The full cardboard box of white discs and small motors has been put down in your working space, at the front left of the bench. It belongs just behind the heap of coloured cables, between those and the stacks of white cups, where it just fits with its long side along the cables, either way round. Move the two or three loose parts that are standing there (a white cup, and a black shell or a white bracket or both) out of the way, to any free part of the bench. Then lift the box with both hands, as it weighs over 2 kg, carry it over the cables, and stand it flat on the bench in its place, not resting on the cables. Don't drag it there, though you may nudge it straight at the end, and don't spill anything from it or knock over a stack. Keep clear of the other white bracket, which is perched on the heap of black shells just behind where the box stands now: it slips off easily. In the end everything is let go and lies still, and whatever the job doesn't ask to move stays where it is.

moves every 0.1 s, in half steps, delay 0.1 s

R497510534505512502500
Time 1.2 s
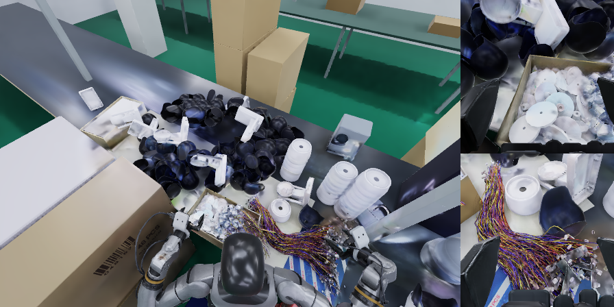C551 R595703315464560571591506542082e584690252 L458704340531532590595498468082e430707263

R494520570513526505500
R481534598514536507500
R476546606509542505500
R476548600504542500493
R477550593501542497493
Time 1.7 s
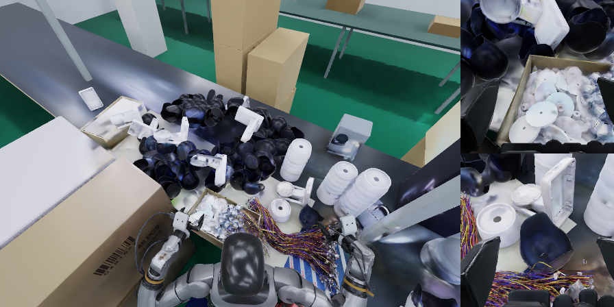C551 R594707334482550585598503519081e586699259 L458704340531532590595498468082e430707263

R477546582499542492487
R474544577498540490490
R475546568493540488486
R479544566493542488491
R481538556489540485493e479522581
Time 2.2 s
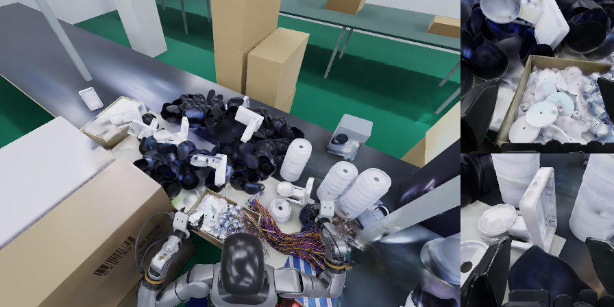C551 R590714353514547587599499485061e584711277 L458704340531532590595498468082e430707263

R480534550486540482500e476510576
R479522537486532482500
R474512531489524485500
R485506515493512490500
R491500508498502494500
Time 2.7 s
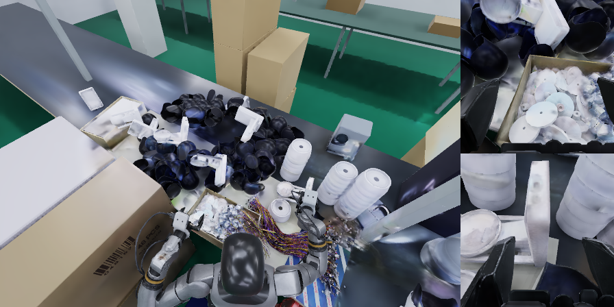C551 R588720363541551576591486461057e579714292 L458704340531532590595498468082e430707263

R495496504
R493492505
R493490505
R495490504
R495490504
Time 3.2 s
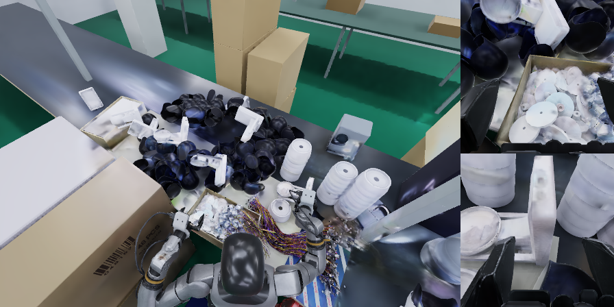C551 R587721363542552575590484460057e578715293 L458704340531532590595498468082e430707263

R497492503
R498494501
hold
hold
hold
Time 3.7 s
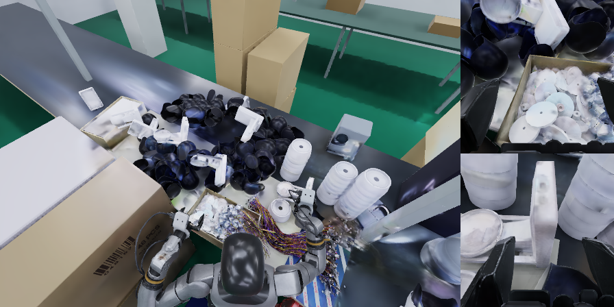C551 R586720363542551575591484461057e578714294 L458704340531532590595498468082e430707263

hold
R511512526500504500500
R522526551500506500500
R530536559497508499500
R530540550497506499500
R521530534
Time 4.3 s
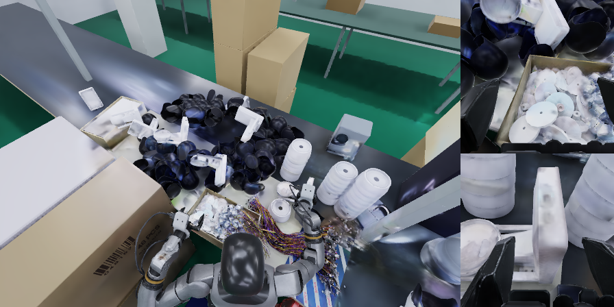C551 R589723371543551575590484459057e577713297 L458704340531532590595498468082e430707263

R516520521
R508508509499500498460
R504502505499500498460
R503498501499500498460
R501498502500500500474
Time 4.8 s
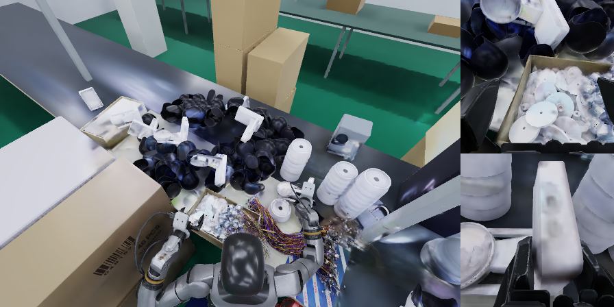C551 R592727375544551574589484458027e577712298 L458704340531532590595498468082e430707263

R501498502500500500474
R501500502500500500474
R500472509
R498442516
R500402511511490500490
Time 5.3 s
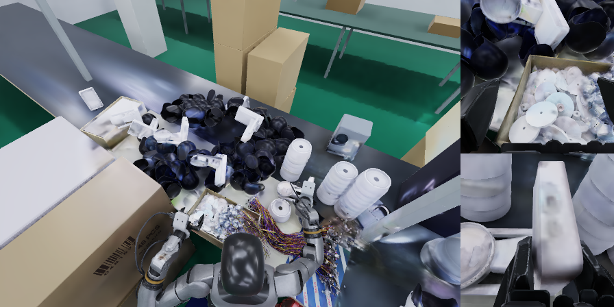C551 R592724376544552573589483458027e578710299 L458704340531532590595498468082e430707263

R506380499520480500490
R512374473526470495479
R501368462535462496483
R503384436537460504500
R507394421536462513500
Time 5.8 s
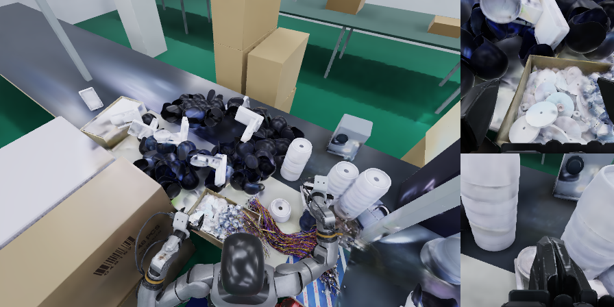C551 R595699372531537587595486472000e584700295 L458704340531532590595498468082e430707263

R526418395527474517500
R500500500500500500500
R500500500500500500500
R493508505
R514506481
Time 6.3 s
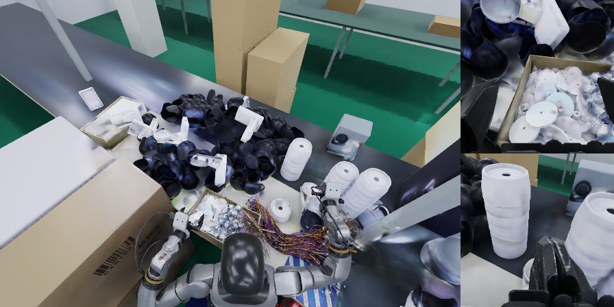C551 R596690364520530593598492482000e588698285 L458704340531532590595498468082e430707263

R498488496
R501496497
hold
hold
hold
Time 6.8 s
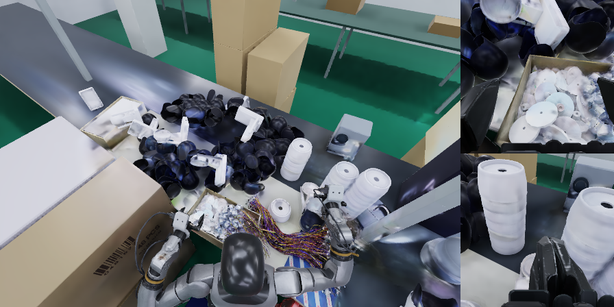C551 R597690362519529594598492482000e588698282 L458704340531532590595498468082e430707263

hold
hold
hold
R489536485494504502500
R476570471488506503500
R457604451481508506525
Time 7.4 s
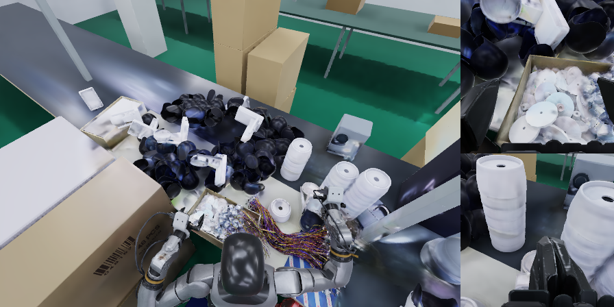C551 R596694361520532593598494481000e588701281 L458704340531532590595498468082e430707263

R450614439478510505525
R446616436475510509540
R449608442476510510534
R458586453481508511521
R463572464483506512506
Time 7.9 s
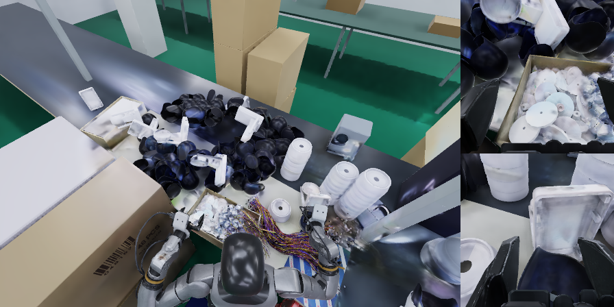C551 R587719348525549584596498473052e582715274 L458704340531532590595498468082e430707263

R476540480490502507500
R483520492
R490508498
R493508499
R493508499
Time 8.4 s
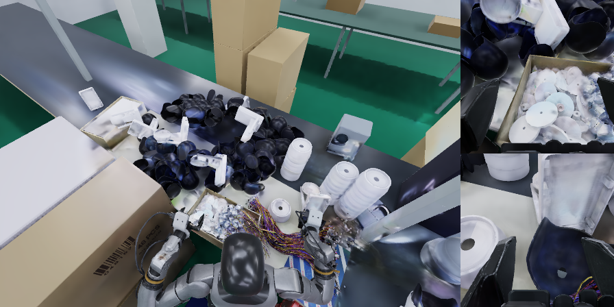C551 R584725344525554581595500470055e579719271 L458704340531532590595498468082e430707263

R493508499
R495506498
R496504500
hold
hold
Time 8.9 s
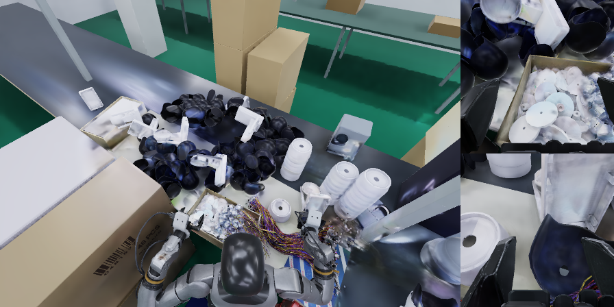C551 R583726344524555580596500471055e579719271 L458704340531532590595498468082e430707263

hold
hold
R497502499502498499500
R493508499502496499500
R499524513
R507538527499498498500
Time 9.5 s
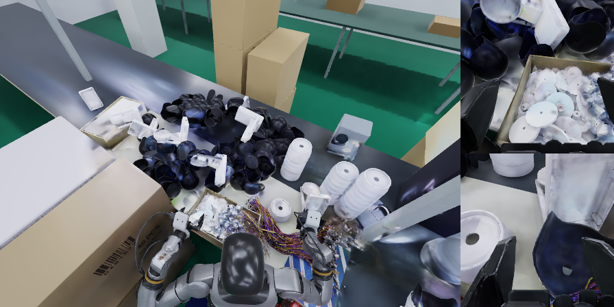C551 R582728344523554581596501473055e578720270 L458704340531532590595498468082e430707263

R513544536
R515542535
R512532528
R508520518
R504508509501500497460
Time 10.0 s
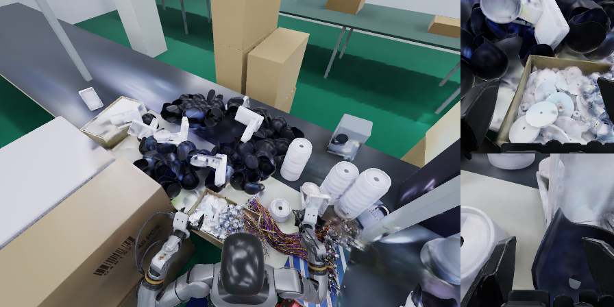C551 R583736350522555581596500473055e576723272 L458704340531532590595498468082e430707263

R502502506502500499460
R502498504502500499460
R503498501500500500478
R501498502500500500494
R500502500500500500494
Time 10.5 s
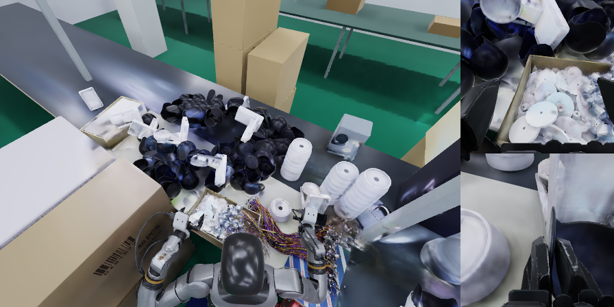C551 R584737351523554581596500473007e576723272 L458704340531532590595498468082e430707263

R500500500500500500494
R493482494
R484464487
R479436481500498496494
R481418476505498491494
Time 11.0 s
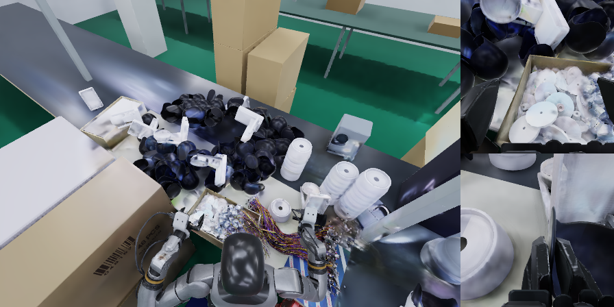C551 R582733350522555580596500473007e576722273 L458704340531532590595498468082e430707263

R515404463509502476494
R547396453516506467494e542444456
R583404444523522477494e531452436
R598412444531534495494
R602432428534538509494
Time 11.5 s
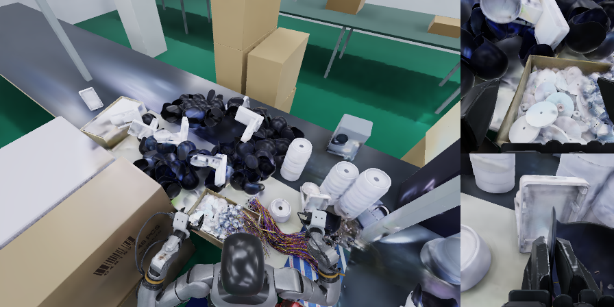C551 R591715341536545582593487467007e581715268 L458704340531532590595498468082e430707263

R603450405532534512494
R592478380517528510494e460506408
R577492366508522503494e451492397
R558508357497518503494
R545510358493516503494
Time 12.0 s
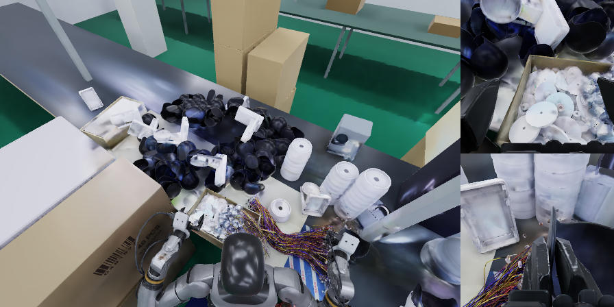C551 R609712317548540578585501447007e573715250 L458704340531532590595498468082e430707263

R532520358490514507494
R526528354491514508494
R515540354492514508494
R510544356492510506494
R503552372489504500494
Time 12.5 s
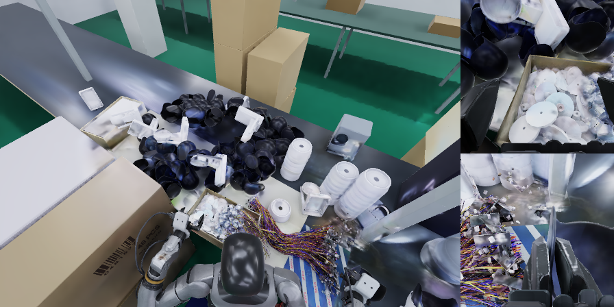C551 R613720285551549570578507438007e555711234 L458704340531532590595498468082e430707263

R501554382485502496494
R499556418486500493494
R500556445488498492494
R501542473491498495494
R504530483494500496494
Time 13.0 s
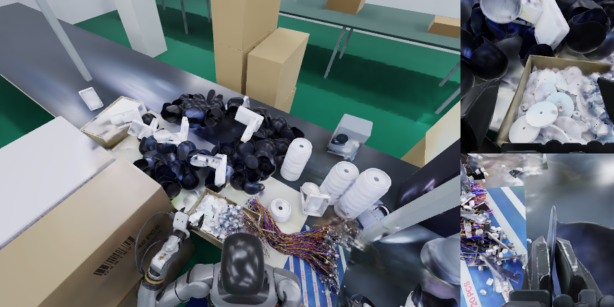C551 R613733267552553568578504437007e544711232 L458704340531532590595498468082e430707263

R502512490494502496531
R502504488497502497531
R502500488495502498522
R502496490497502497505
R502496488
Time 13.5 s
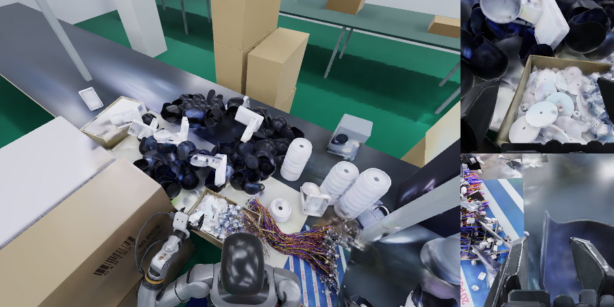C551 R613737267551553568578503438036e543713233 L458704340531532590595498468082e430707263

R502496490
R502496490
R501496493
R502496495
R501498497
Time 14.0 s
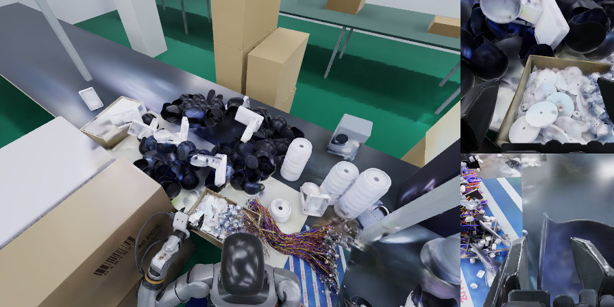C551 R613736266552553567578502438036e542712232 L458704340531532590595498468082e430707263

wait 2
R484472479
R468444457501502502500
R466422491495484485500
R470414537490464467500
R484434588487448451500
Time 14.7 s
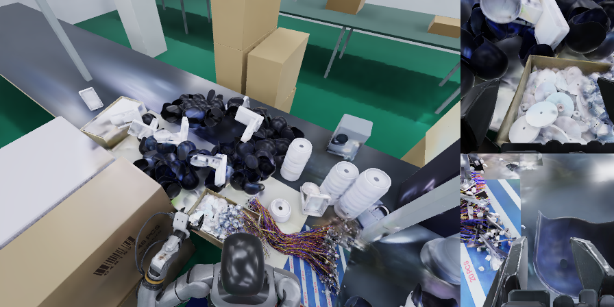C551 R609727262553553566580495440036e540708230 L458704340531532590595498468082e430707263

R491456611487444445500
R497476628488446442500
R496488632488450442500
R495494635491452443500
R494498638492454442500
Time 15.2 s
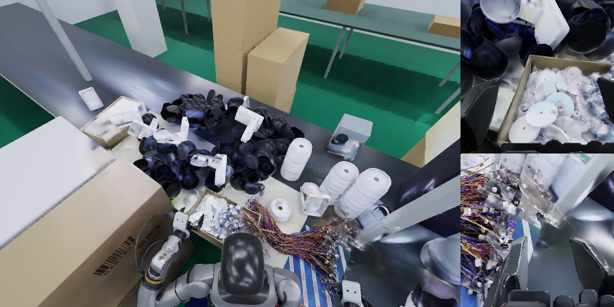C551 R608718287543539582586455477036e546712233 L458704340531532590595498468082e430707263

R490502637493456444495
R486504639493458444495
R484506638495462443495
R482508639495464443500
R479510638495466443500
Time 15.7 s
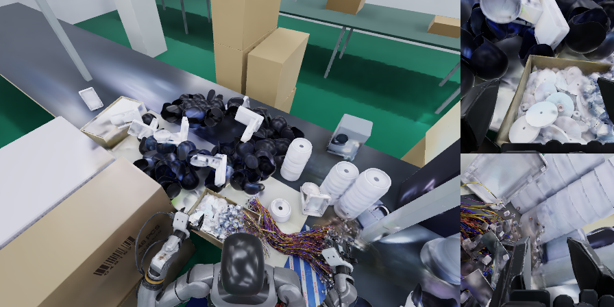C551 R607717317530526592560420503031e561719243 L458704340531532590595498468082e430707263

R477510639494466441500
R474512631493468444500e556508585
R474512625493472444500e549502588
R478512599493478455500
R481510578494482461500
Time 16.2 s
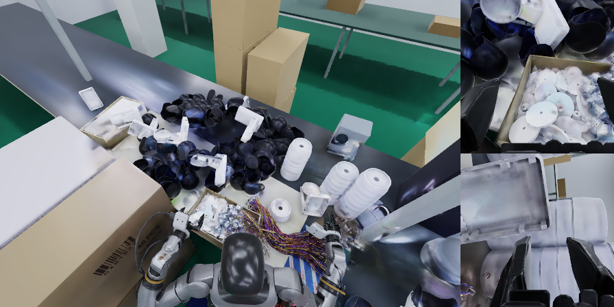C551 R604716345518519597517403516030e574721259 L458704340531532590595498468082e430707263

R487506545498488479500
R491500524500494491500
R492496512
R492490512
R490488511
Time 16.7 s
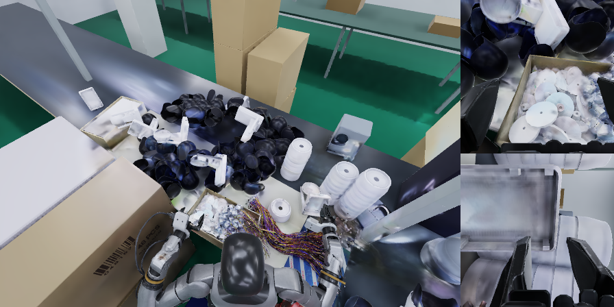C551 R603719352515520597504402520030e577720265 L458704340531532590595498468082e430707263

R491488510
R494490507
R496494506
R497496503
hold
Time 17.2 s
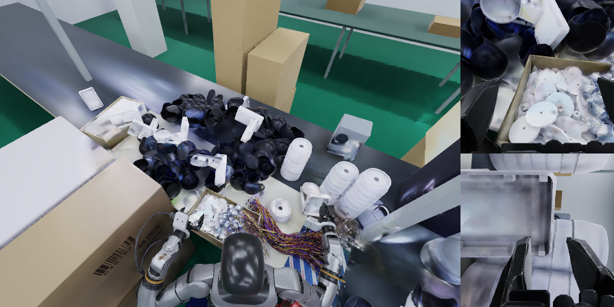C551 R602718353514519597503402518030e577720266 L458704340531532590595498468082e430707263

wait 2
R500500526
R503500551
R508510558
R512520547
R508520529
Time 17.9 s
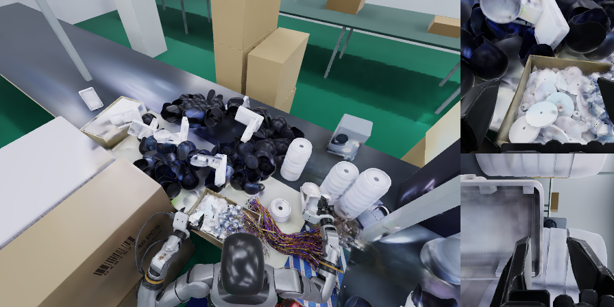C551 R602716361513517598503401516030e578720272 L458704340531532590595498468082e430707263

R506514519
R503508507497500499470
R503504503497500499470
R501502502499500498485
hold
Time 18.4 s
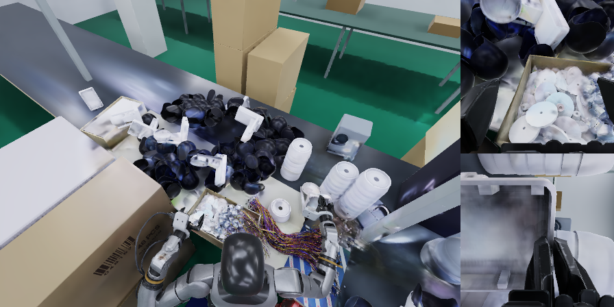C551 R603718364514519597503402518004e579719276 L458704340531532590595498468082e430707263

hold
hold
hold
hold
hold
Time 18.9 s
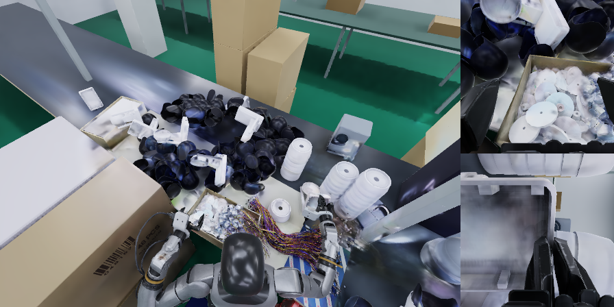C551 R603718365514518597503402518004e579719276 L458704340531532590595498468082e430707263

hold
R489474505
R477448512
R466412493506494513497
R462384473513486525497
R469378433521478532497
R477382407527476532497
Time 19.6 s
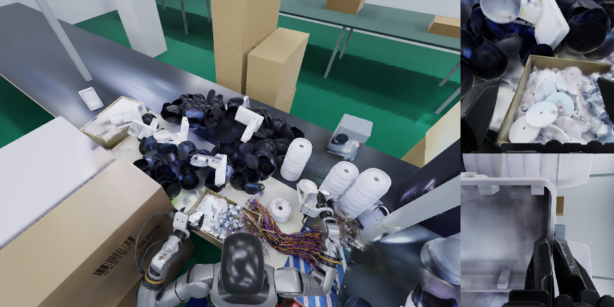C551 R597706363508519598511402519004e580718276 L458704340531532590595498468082e430707263

R488394381529484518497
R491392369532494504497
R500412358521510489497
R505424356514520481497
R511444360496536476497
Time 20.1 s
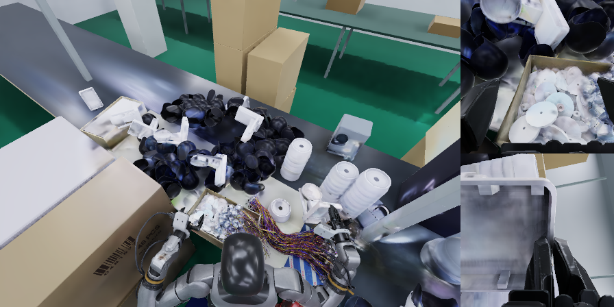C551 R596687337503506600518402505004e578717262 L458704340531532590595498468082e430707263

R518456366484546474497
R526468380470556472497
R536476388461562471497
R547486408452566464497
R558490423445566459497e485418435
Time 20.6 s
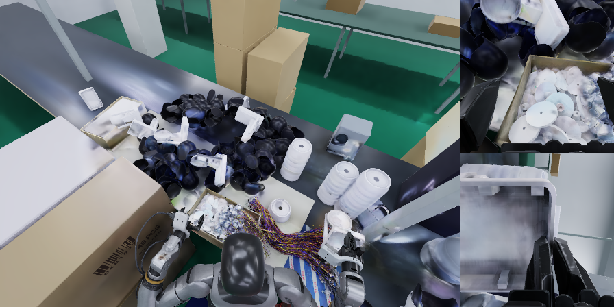C551 R602681309542522588501403524004e574710246 L458704340531532590595498468082e430707263

R575500448442560451497e488416448
R588506466439554446497
R602514493446540441497
R611528504446530441497
R619548518462516447497
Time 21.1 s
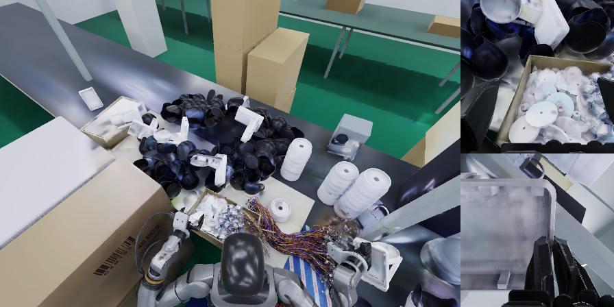C551 R619682301580528553482426565004e574697239 L458704340531532590595498468082e430707263

R621564528475504452497
R612580521511502480497
R599590512536504502497
R587578489560520522497
R581562471566534532497
